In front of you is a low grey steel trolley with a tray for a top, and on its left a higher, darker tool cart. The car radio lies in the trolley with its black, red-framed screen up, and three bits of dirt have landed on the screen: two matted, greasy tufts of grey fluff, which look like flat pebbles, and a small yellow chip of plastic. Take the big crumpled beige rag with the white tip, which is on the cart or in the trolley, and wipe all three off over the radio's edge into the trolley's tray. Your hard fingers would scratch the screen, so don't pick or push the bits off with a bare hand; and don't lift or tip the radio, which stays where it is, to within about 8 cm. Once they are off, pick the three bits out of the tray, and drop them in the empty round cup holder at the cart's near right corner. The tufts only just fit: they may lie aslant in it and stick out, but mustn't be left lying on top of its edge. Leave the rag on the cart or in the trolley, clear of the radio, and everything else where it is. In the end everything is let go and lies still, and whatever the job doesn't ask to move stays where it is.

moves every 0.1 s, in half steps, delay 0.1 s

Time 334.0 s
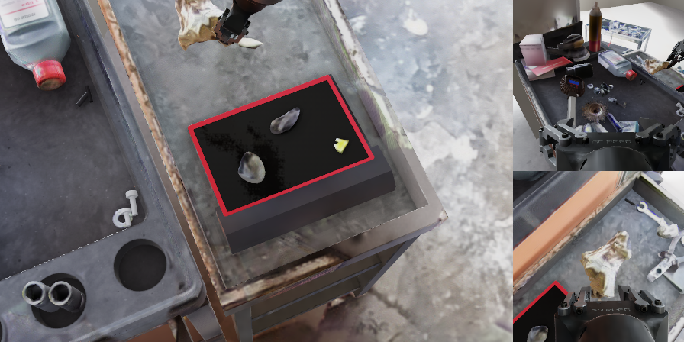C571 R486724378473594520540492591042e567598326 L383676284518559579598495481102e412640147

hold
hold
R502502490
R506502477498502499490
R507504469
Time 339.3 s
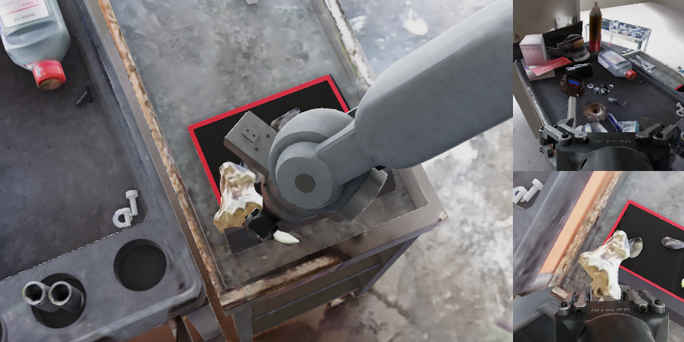C571 R500731309485598509561502579041e576597324 L383676284518559579598495481102e412640147

R517514475
R519516479e518522503
R521520483e520524502
R521520483
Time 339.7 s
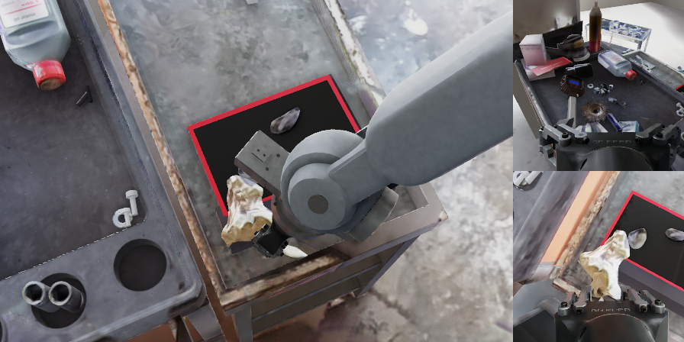C571 R503734305485598509561502580040e578600325 L383676284518559579598495481102e412640147

R521520483
R521518490
R519518496
R517518500
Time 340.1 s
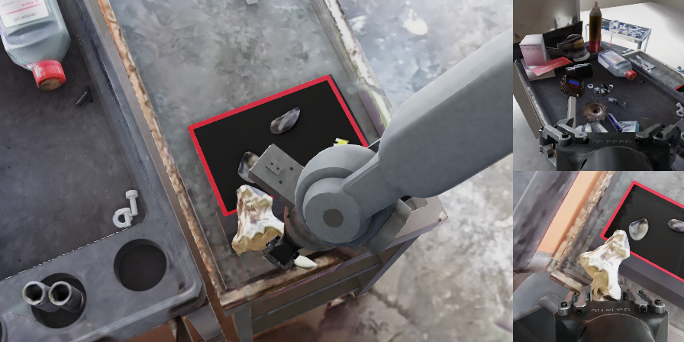C571 R507738303485598509560502580040e580603325 L383676284518559579598495481102e412640147

R516516501
R515514503
R514514505
R510512502
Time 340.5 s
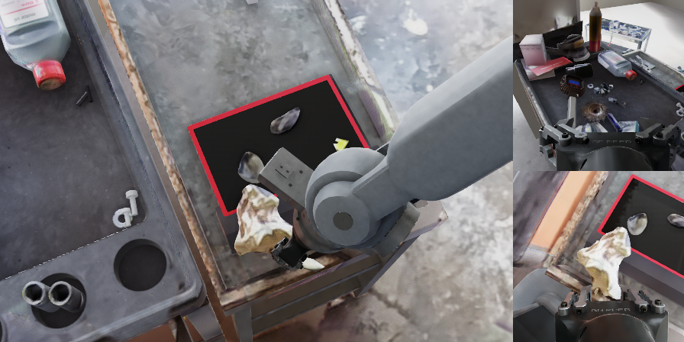C571 R509740303485598509560502580040e581604325 L383676284518559579598495481102e412640147

R509510504
R511510505
R511510505
R511510505
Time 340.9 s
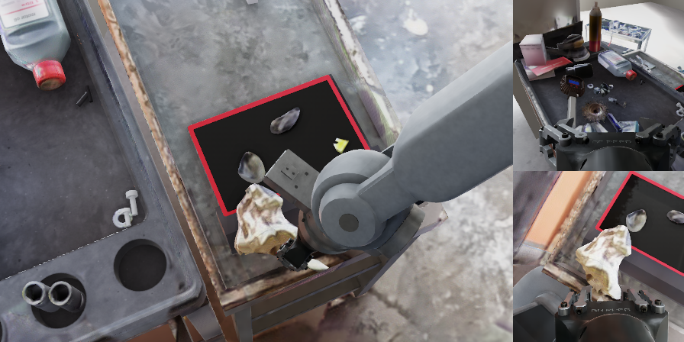C571 R511741303485598509560502580040e582605325 L383676284518559579598495481102e412640147

R508510506
R510510507
R510510507
R510510507
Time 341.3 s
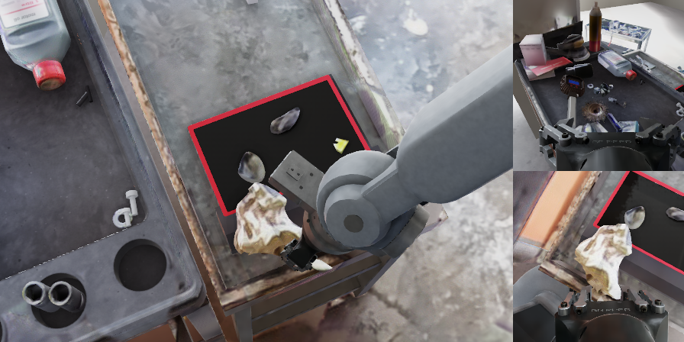C571 R512743303485598508560502580040e583606325 L383676284518559579598495481102e412640147

R510510507
R510510507
R510510507
R507508507
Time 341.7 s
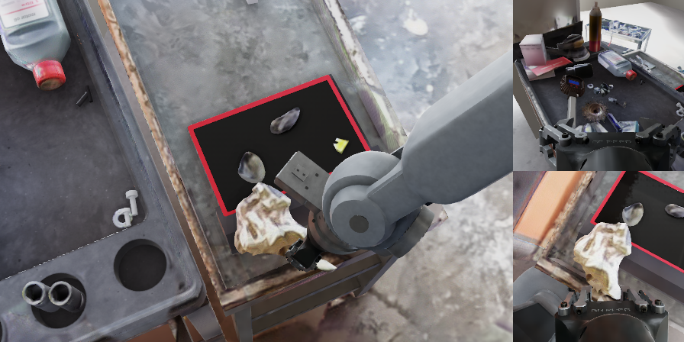C571 R514744304485599508560502580040e584606325 L383676284518559579598495481102e412640147

R503504507
R501502506
R501502506
R501502506
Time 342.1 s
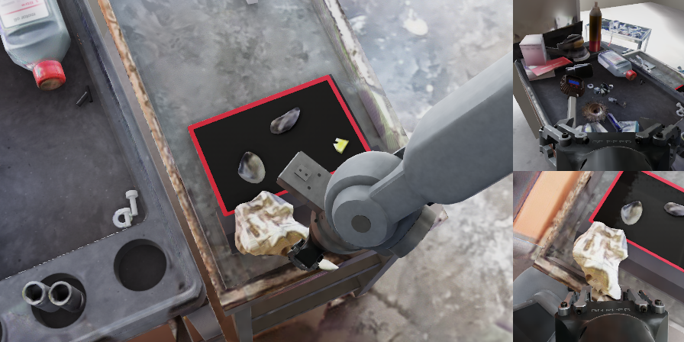C571 R514745304485599508560502580040e584606325 L383676284518559579598495481102e412640147

R501502506
R502502504
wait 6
R495488504
R493478507
R490470508
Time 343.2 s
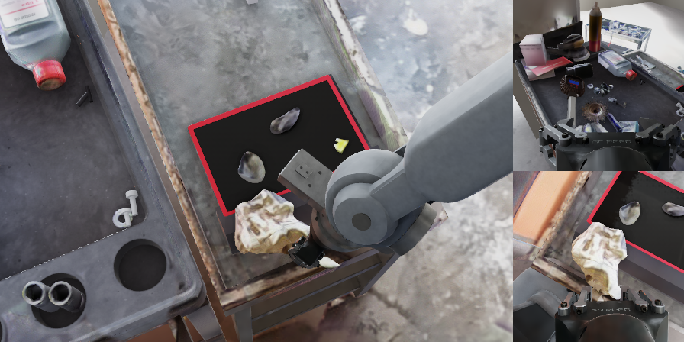C571 R514743306485598509561502579040e584605324 L383676284518559579598495481102e412640147

R491468503
R490468500
R491478499
R494492505
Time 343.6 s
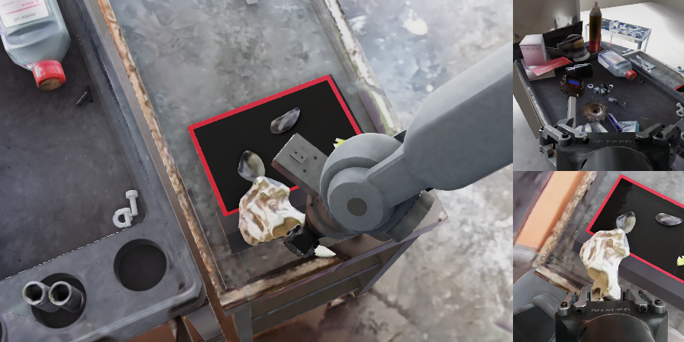C571 R512738308485598510561502579040e585602323 L383676284518559579598495481102e412640147

R495504514
R494506523
R502512511
R512518496
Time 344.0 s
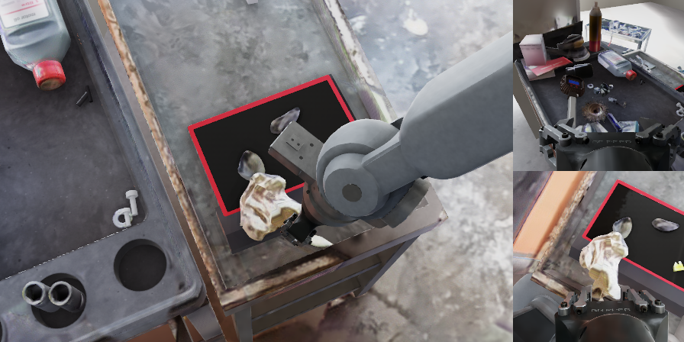C571 R511739311485598509561502579040e585601323 L383676284518559579598495481102e412640147

R521522488
R519520486
R512514489
R511512495
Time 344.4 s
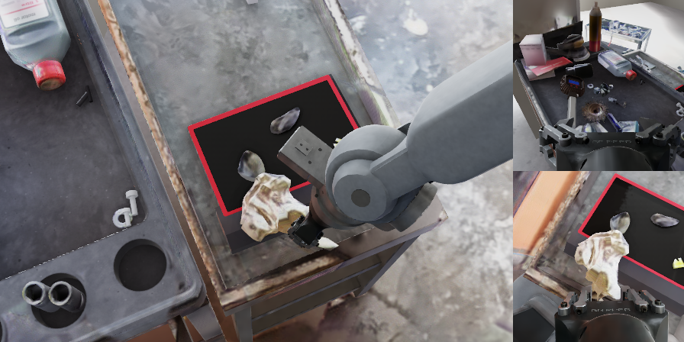C571 R514743311485598510561502579040e586604324 L383676284518559579598495481102e412640147

R510514500
R512516501
R509514501
R509512501
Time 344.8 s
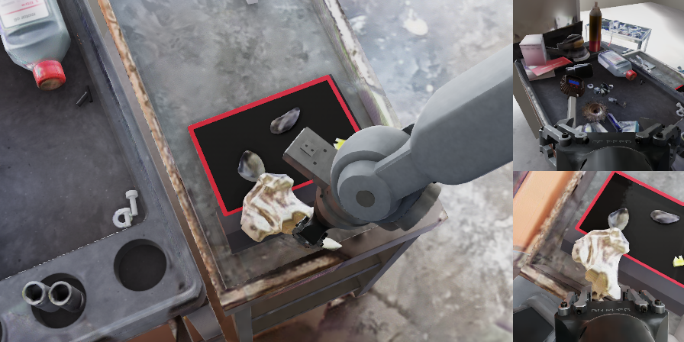C571 R516745311485598509561502580040e587605324 L383676284518559579598495481102e412640147

R507508500
R504506505
R502504508
R499504512
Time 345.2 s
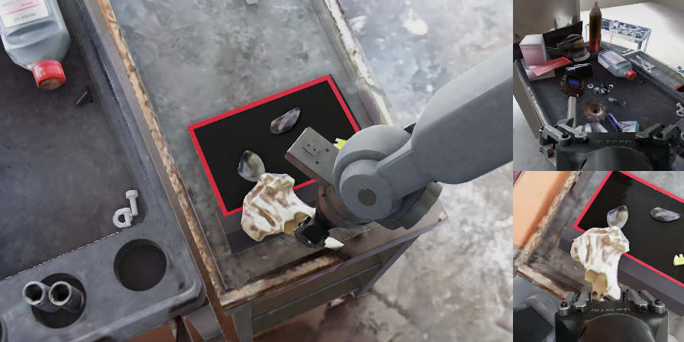C571 R516746312485598508561503580039e587606324 L383676284518559579598495481102e412640147

R495502514
R494502515
R493500517
R492500519
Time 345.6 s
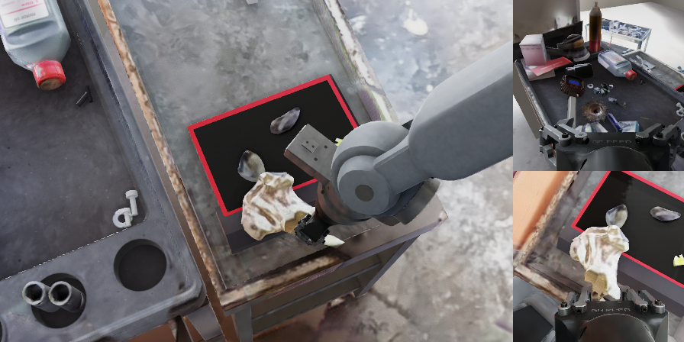C571 R516747312485599507560503580038e586606324 L383676284518559579598495481102e412640147

R490500522
R488498524
R486498524
R485498526
